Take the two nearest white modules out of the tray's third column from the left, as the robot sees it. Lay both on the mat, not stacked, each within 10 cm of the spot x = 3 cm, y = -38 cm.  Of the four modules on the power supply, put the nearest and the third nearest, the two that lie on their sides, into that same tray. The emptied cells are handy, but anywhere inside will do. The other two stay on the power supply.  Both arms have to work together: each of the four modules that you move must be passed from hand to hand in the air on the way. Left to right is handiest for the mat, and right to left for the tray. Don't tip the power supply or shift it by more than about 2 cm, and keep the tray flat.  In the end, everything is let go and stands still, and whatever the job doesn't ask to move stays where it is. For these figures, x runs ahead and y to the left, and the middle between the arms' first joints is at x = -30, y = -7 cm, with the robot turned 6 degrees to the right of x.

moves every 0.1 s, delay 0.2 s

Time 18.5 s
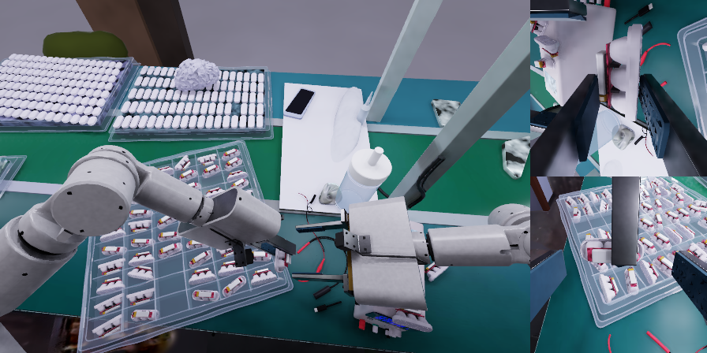C556 R514613282414550512514499599078e629594227 L511617284570571489430571508028e409583247

R487507501
R492504500500500501467
R497501500500500501467
R500500500500500500478
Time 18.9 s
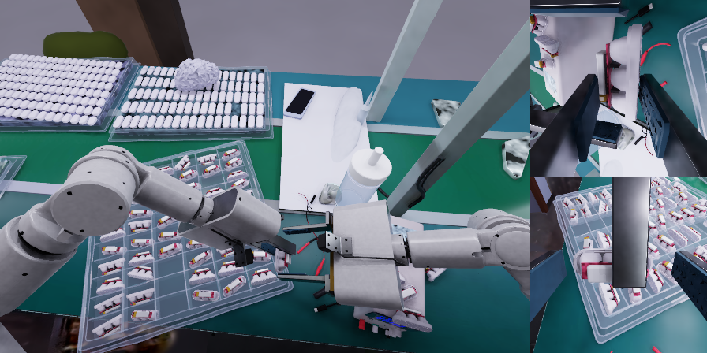C556 R509616282414550513515500599072e624595226 L511617284570571489430571508027e409583247

R500500500500500500492
hold
hold
R500499500500500500531
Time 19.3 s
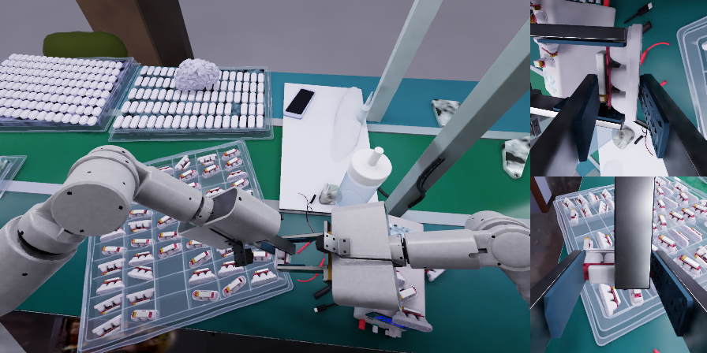C556 R508616282414550513515500599045e624595226 L511617284570571490430571508027e409583247

R500499500500500500531
R500500500500500500520
R500500500500500500506
R497504499501499499500
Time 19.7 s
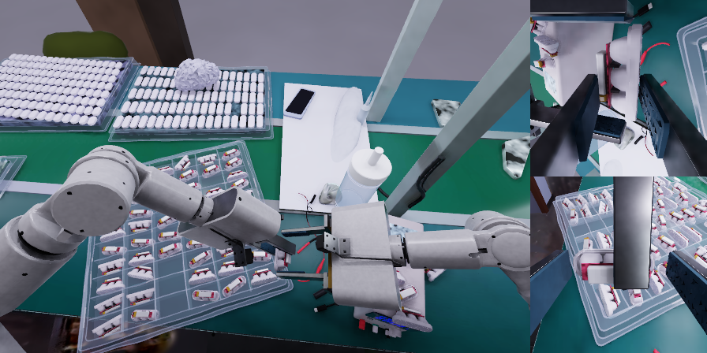C556 R508616282414550513515500599073e624595226 L511617284570571490430571508027e409583247

R493507499502498499500
R495504499501498500469
R498500500500499500469
R499500500500500500480
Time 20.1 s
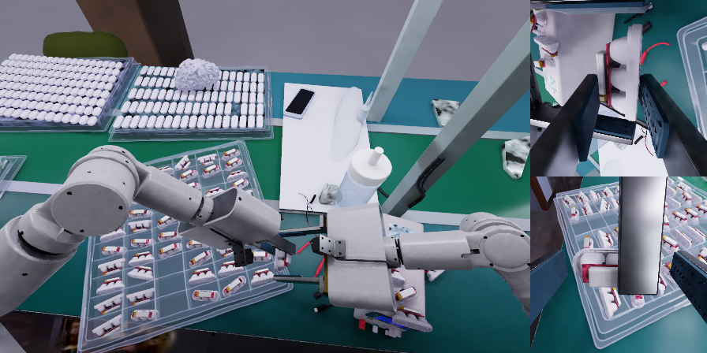C556 R507618282414550512513498599070e622595226 L511617284570571490430571508027e409583247

R500500500500500500485
R500500500500500500485
R500500500500500500485
L500500499500500500516
L500499500500500500516
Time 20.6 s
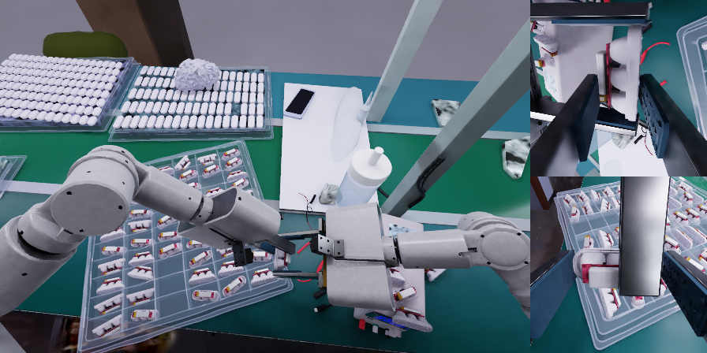C556 R506618282414550511512498599061e622595226 L511617284570571490430571508027e409583247

L500500500500500500511
hold
L492492501
L484483502
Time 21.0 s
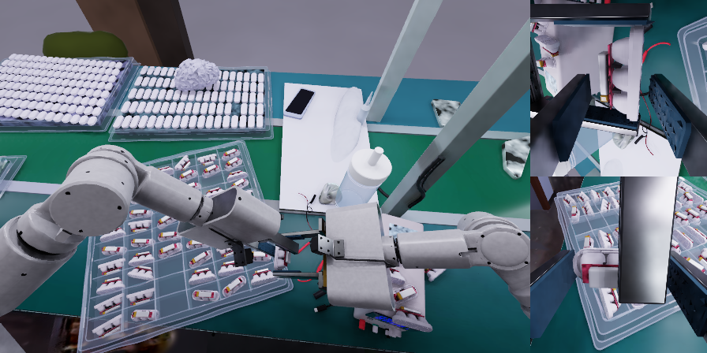C556 R506618282414550511512498599061e622595226 L511617284570571490430571508042e409583248

R509494499 L474471507500501502500
R518489498 L468461511501503503500
R531483497 L468457515502505504500
R541477496 L469456517502506505500
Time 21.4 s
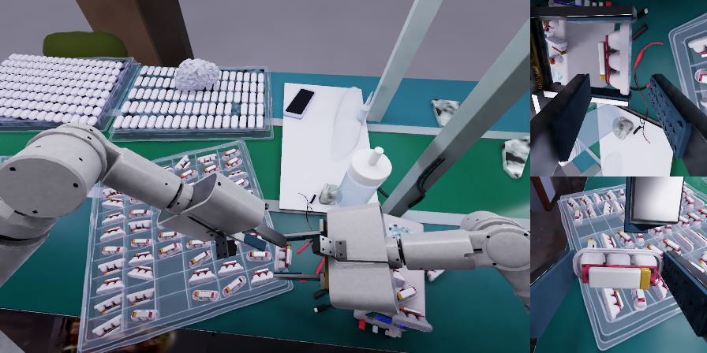C556 R508615281414549511511498599061e624594226 L503607285569572488429570509042e405578251

R549478496498502497490 L477465514501505504500
R553480496495503494490 L484475510501503503500
R556486498491505489490 L492488504
R558492499487508485490 L498498501
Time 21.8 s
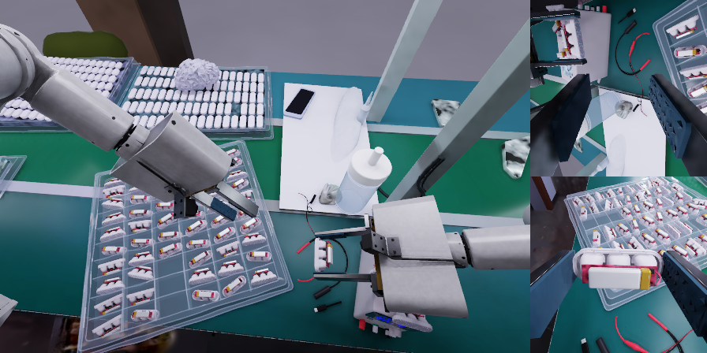C556 R526606279415552511514501599061e639590227 L491591292563576485426565516042e401564260

R559497500486512481490 L500500500
R559500501485514479490
R559501502485515478490
R559500501486517477490
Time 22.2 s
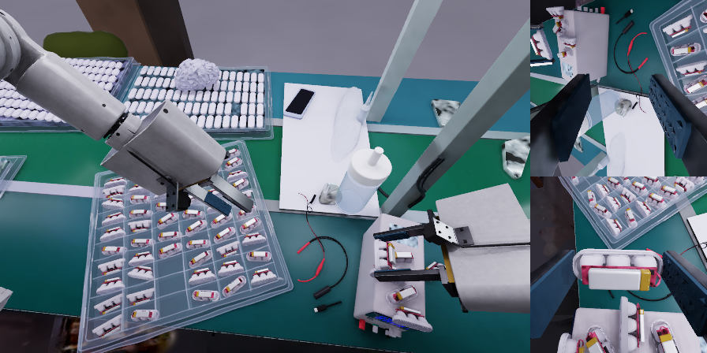C556 R551603277432573509531518594061e652578235 L490589293562577485425564517042e401561261

R558500501488518477490
R559501501490518477490
R557509499492519478490e507476510
R554518497494519478490e507484504
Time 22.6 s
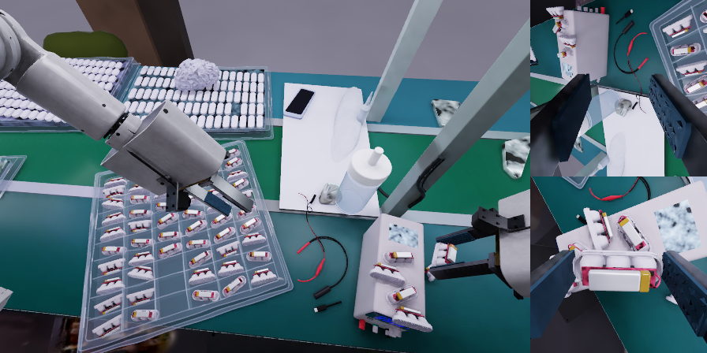C556 R577604277463593505561521576061e656566243 L490589293562577485425564517042e401561261

R541533494497514483490
R528545492500511488490
R514553489501506494490
R502556489502501498490
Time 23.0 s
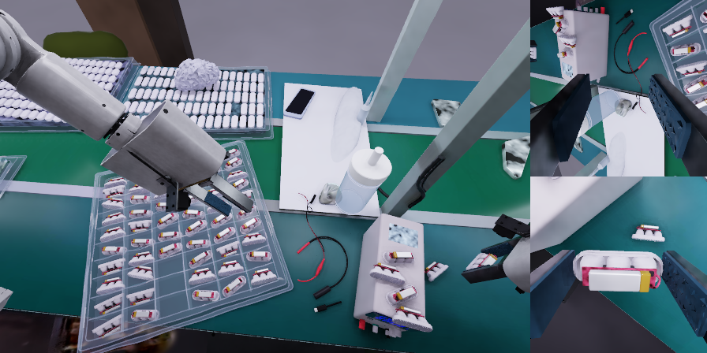C556 R597615275492600503582505556061e658562243 L490589293562577485425564517042e401561261

R499556489502501500490
R498556488502500501490e506518477
R498548490e504513482
R498540493501500500490
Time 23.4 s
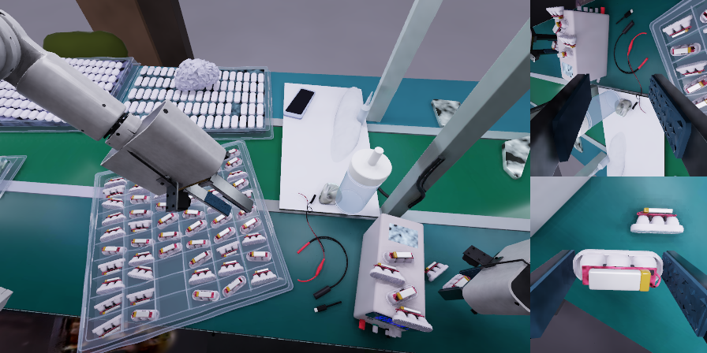C556 R598639271495600507585501553061e660572234 L490589293562577485425564517042e401561261

R499529496
R500519498
R500509499500500500518
R500502499500500500518
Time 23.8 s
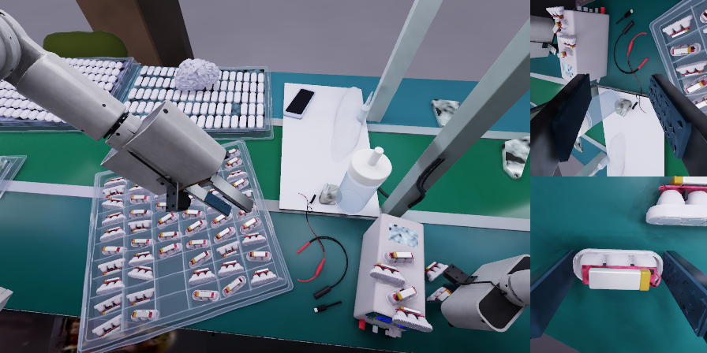C556 R599655268495600508585500553061e661577228 L490589293562577485425564517042e401561261

R500500500500500500512e502495504
Re502495504
hold
hold
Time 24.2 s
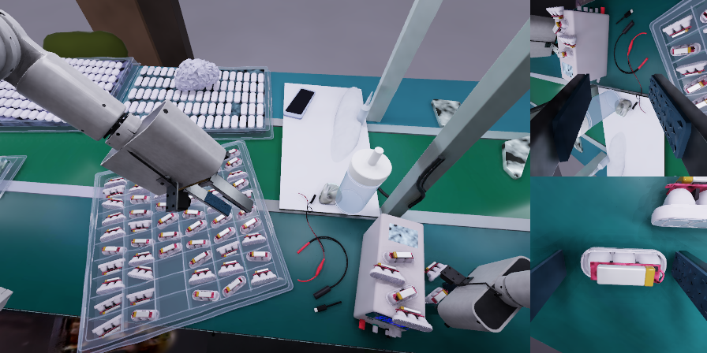C556 R599656268495600508585500553078e661577228 L490589293562577485425564517042e401561261

hold
R500489500
R500479500498500499500
R500467500496500499500
R499455500496500499500
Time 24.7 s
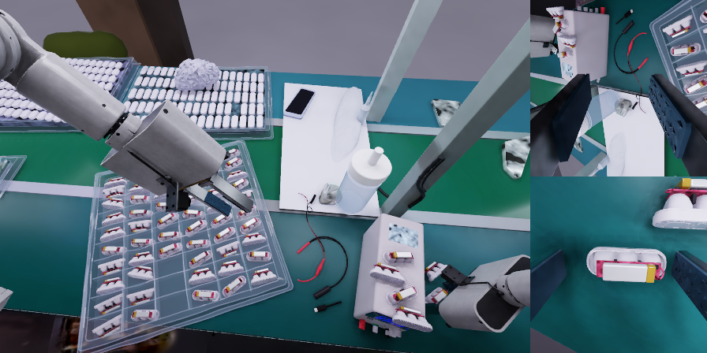C556 R599653268495600507584500554078e661575230 L490589293562577485425564517042e401561261

R500449500495500499500
R499446501495500499500
R500444500495500499500e494470526
R499444500495500499500e493468526
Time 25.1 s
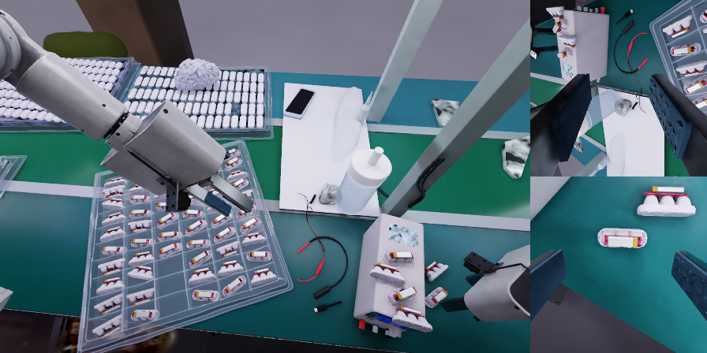C556 R600634267497600499585503553078e660567238 L490589293562577485425564517042e401561261

R489447496495508498500
R480451491495516498500
R468467486496523497500
R459483482496530496500
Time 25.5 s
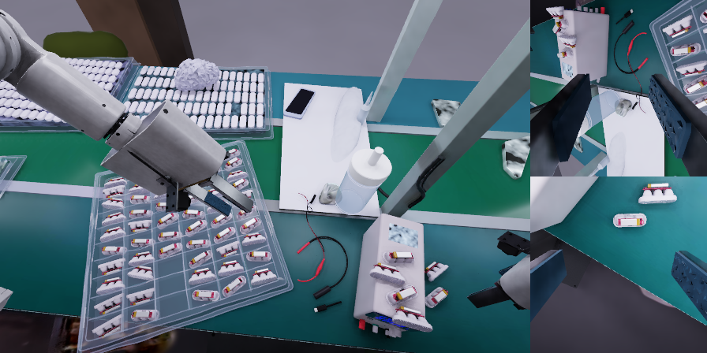C556 R596611266499600491590505543078e653557249 L490589293562577485425564517042e401561261

R456493479497531496500e462496515
R456499479498531496500e465495512
R459509482500523497500
R460517485501516498500
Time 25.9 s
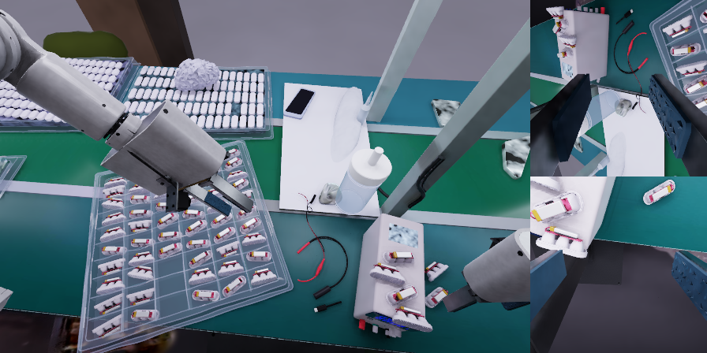C556 R579604258499599486600500496078e637556257 L490589293562577485425564517042e401561261

R470517489501508500500
R480516493502501501500e492502500
R491509497e500497501
hold
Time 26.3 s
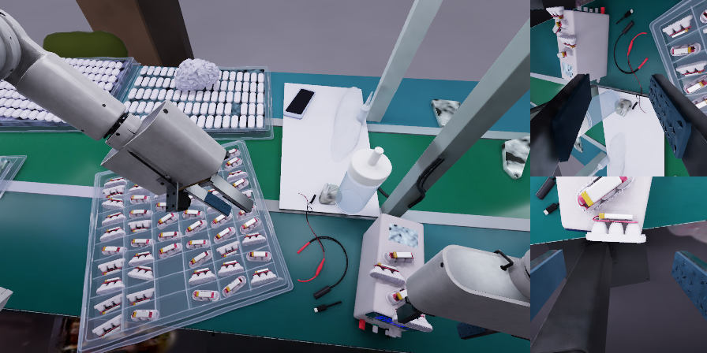C556 R563610253498599488597499476078e625560258 L490589293562577485425564517042e401561261

hold
hold
R501509502500501501500
R502517503
R501519502499501501500
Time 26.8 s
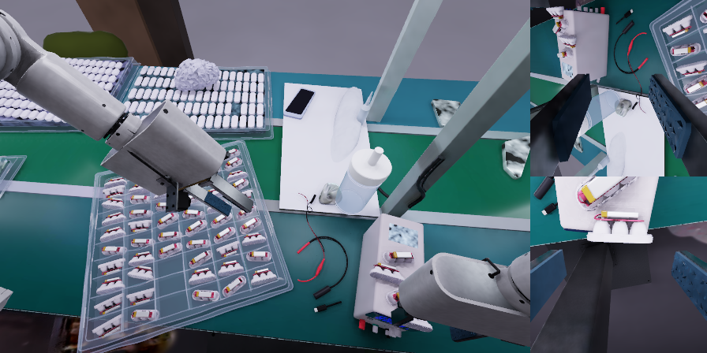C556 R562612252497599489597500476078e626560258 L490589293562577485425564517042e401561261

R500519501
R501517501
R501514500
R500508499500501500467
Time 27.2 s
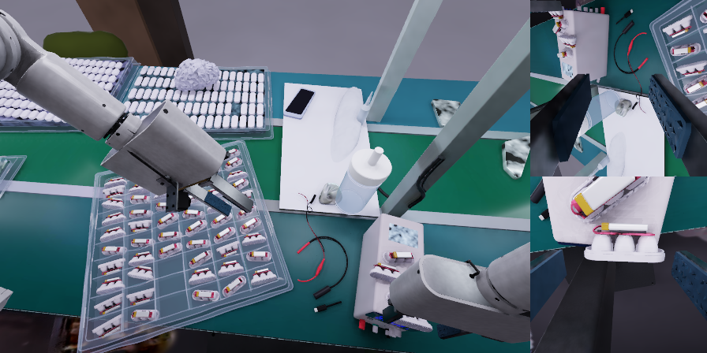C556 R562619253496599488597501475078e628563255 L490589293562577485425564517042e401561261

R500502500500501500467
R500500500500500500478e501495502
R500500500500500500485e501495502
R500500500500500500485
